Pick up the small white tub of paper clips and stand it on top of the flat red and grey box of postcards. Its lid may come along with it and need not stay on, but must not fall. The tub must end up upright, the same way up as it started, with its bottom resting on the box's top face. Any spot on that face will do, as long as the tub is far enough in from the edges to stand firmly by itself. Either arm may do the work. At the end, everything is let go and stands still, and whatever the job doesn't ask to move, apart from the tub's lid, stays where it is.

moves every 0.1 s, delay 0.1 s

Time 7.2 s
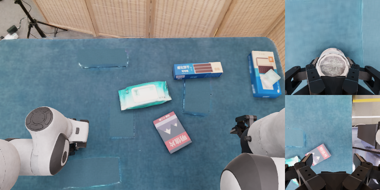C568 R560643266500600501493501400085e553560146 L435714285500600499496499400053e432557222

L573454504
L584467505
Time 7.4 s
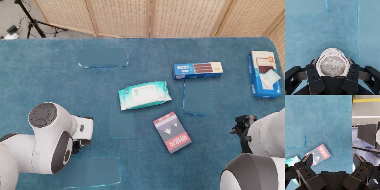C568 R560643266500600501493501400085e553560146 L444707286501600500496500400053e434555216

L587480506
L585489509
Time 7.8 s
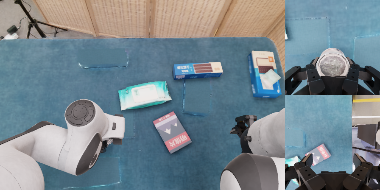C568 R560643266500600501493501400085e553560146 L471701286502600501496501400053e439555213

L583502517498499502490
L584505518498500503490
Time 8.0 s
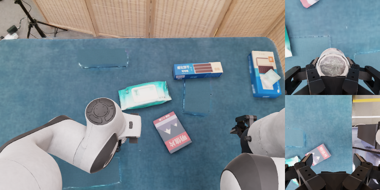C568 R560643266500600501493501400085e553560146 L484700287503600501497501400053e442556216

L584505519499500503490
L583506519499500504490
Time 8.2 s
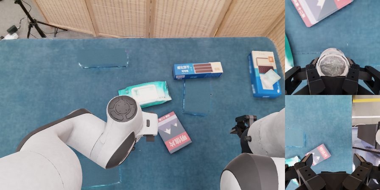C568 R560643266500600501493501400085e553560146 L497701288503600500496500400053e446558220

L583507519499499504490
L575509519500499504490
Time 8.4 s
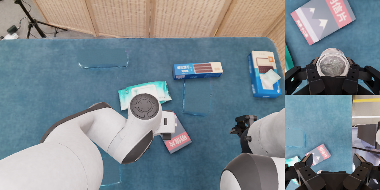C568 R560643266500600501493501400085e553560146 L510701288503600499497500400053e451561224

L567510520500500504490
L549513518501500504490
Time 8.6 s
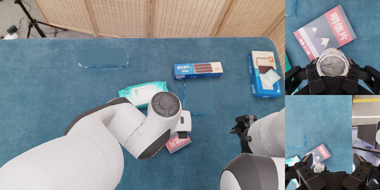C568 R560643266500600501493501400085e553560146 L521702289503600499497499400053e455564227

L534515517501500504490
L517511516501499504490
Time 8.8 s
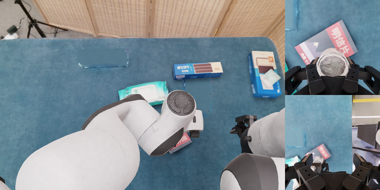C568 R560643266500600501493501400085e553560146 L529705290504600498496498400053e459567230

L506506514502499504490
L499500513502499504490
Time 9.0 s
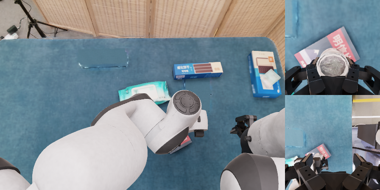C568 R560643266500600501493501400085e553560146 L531707291504600497497498400053e461569232

L497497512503500505490
L497495511503500505490
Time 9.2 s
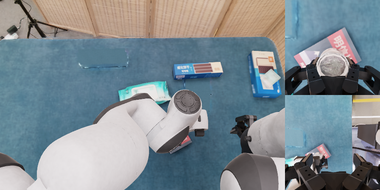C568 R560643266500600501493501400085e553560146 L531707291504600497497498400053e461570233

L496495511503500505490
L498496509502500503490
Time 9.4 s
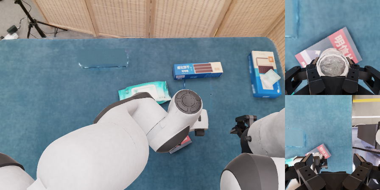C568 R560643266500600501493501400085e553560146 L530707292502600498497499400053e461570233

L499498506
L500500502
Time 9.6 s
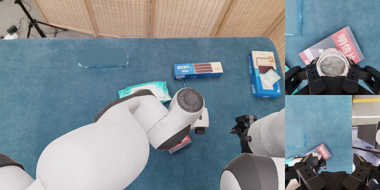C568 R560643266500600501493501400085e553560146 L530706294501600499497500400053e461570233

hold
L500502499
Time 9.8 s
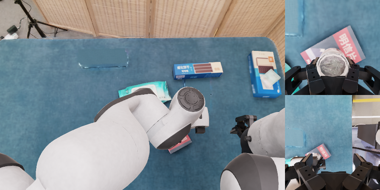C568 R560643266500600501493501400085e553560146 L530706294500600500497500400053e461570233

hold
hold
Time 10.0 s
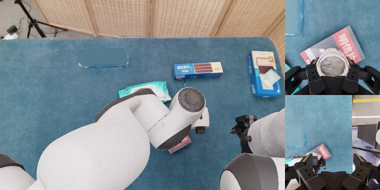C568 R560643266500600501493501400085e553560146 L530706293500600500497500400053e461570233

hold
hold
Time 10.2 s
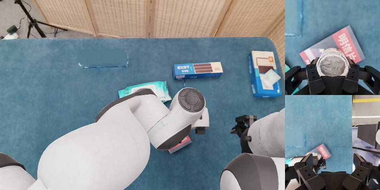C568 R560643266500600501493501400085e553560146 L530706293500600500497500400053e461570233

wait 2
L500505500
L500509500
L500513500
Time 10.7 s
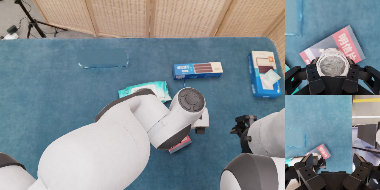C568 R560643266500600501493501400085e553560146 L530707293500600499497499400053e462570233

L501514501
L502514502
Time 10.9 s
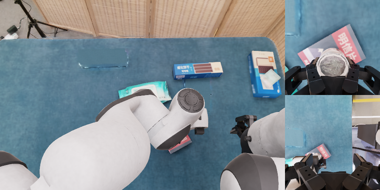C568 R560643266500600501493501400085e553560146 L529709293500600499497499400053e462571234

L503512502
L503511502
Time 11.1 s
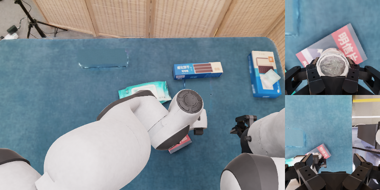C568 R560643266500600501493501400085e553560146 L529711293500600499497499400053e463572235

L503510501
L503507501
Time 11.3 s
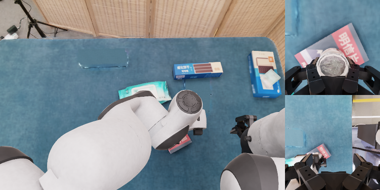C568 R560643266500600501493501400085e553560146 L529712293500600499496499400053e463573236

L503504501
L503502502
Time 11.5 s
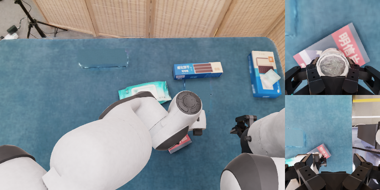C568 R560643266500600501493501400085e553560146 L529713293500600499496499400053e463573236

L503501502
L502501501
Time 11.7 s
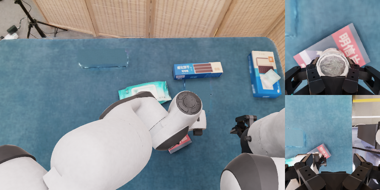C568 R560643266500600501493501400085e553560146 L530713293500600499497499400053e463573236

hold
hold
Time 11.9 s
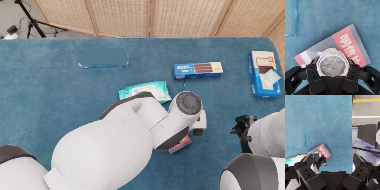C568 R560643266500600501493501400085e553560146 L530713294500600500497500400053e464573236

hold
hold
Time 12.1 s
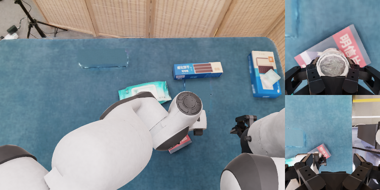C568 R560643266500600501493501400085e553560146 L530713294500600500497500400053e464573236

L500501500500500500532
L500501500500500500532
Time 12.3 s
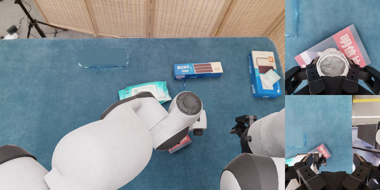C568 R560643266500600501493501400085e553560146 L530713294500600500497500400053e464574236

L500501500500500500532
L499500500500500500525
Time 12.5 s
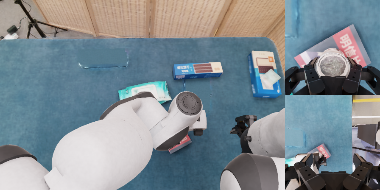C568 R560643266500600501493501400085e553560146 L530713294501600500497500400072e464574236

L499500500500500501513
hold
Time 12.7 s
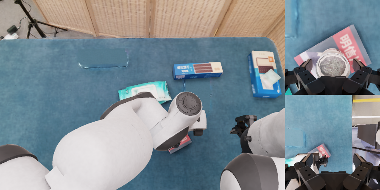C568 R560643266500600501493501400085e553560146 L530714294500600500497500400085e464574236

hold
hold
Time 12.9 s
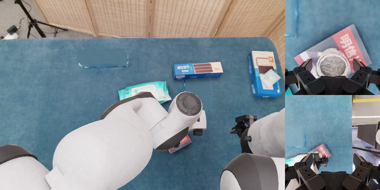C568 R560643266500600501493501400085e553560146 L530714294500600500497500400085e464574236

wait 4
L499480499
L499462499
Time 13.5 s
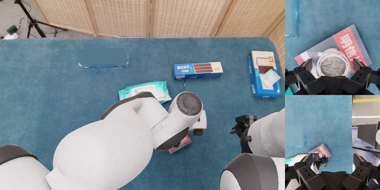C568 R560643266500600501493501400085e553560146 L530713294500600500497500400085e464574236

L500444498
L499431496
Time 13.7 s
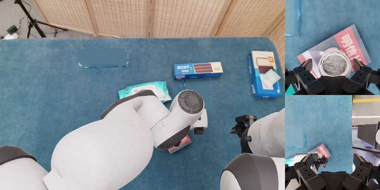C568 R560643266500600501493501400085e553560146 L530709295499600500497500400085e463572234

L499444493
L498463491
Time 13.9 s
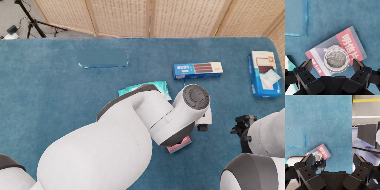C568 R560643266500600501493501400085e553560146 L531699296497600502496502400085e461568231

L497484489497499497500
L497498488496499497500
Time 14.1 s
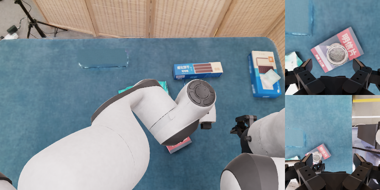C568 R560643266500600501493501400085e553560146 L531694297497600503496503400085e459566228

L496502488496499497500
L497501490497500497500
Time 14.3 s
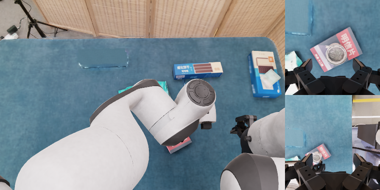C568 R560643266500600501493501400085e553560146 L530695295498600501498501400085e459566228

L499497495498501498500
L500495499
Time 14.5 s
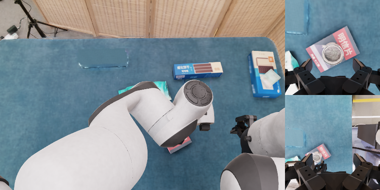C568 R560643266500600501493501400085e553560146 L530696293499600499498499400085e459566228

L501494501
L501495501
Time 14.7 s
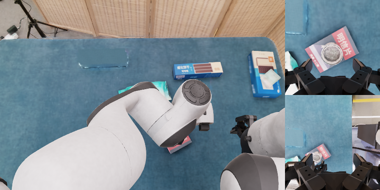C568 R560643266500600501493501400085e553560146 L530695294499600499497499400085e458566228

L501498500
hold
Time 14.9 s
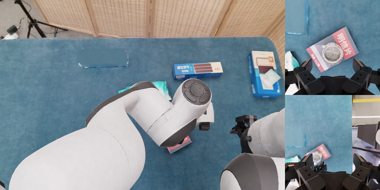C568 R560643266500600501493501400085e553560146 L530694294500600499497499400085e458565228

hold
L500502500
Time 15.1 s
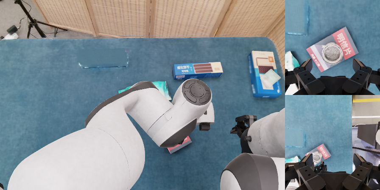C568 R560643266500600501493501400085e553560146 L530694293500600499497499400085e458565228

hold
hold
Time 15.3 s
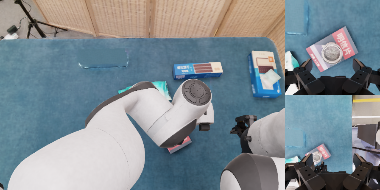C568 R560643266500600501493501400085e553560146 L530694293500600499497499400085e458565228

hold
hold
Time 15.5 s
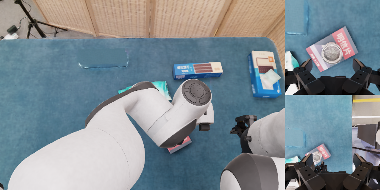C568 R560643266500600501493501400085e553560146 L530694293500600499497499400085e458565228

hold
hold
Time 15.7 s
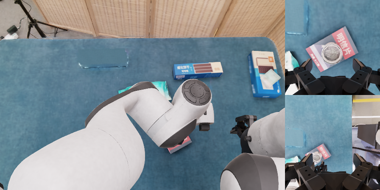C568 R560643266500600501493501400085e553560146 L530694293500600499497499400085e458565228

hold
hold
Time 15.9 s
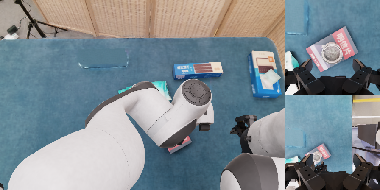C568 R560643266500600501493501400085e553560146 L530694293500600499497499400085e458565228

hold
hold
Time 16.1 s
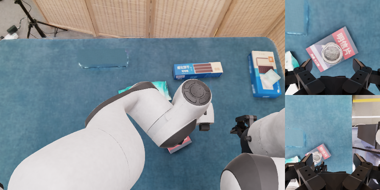C568 R560643266500600501493501400085e553560146 L530694293500600499497499400085e458565228

done
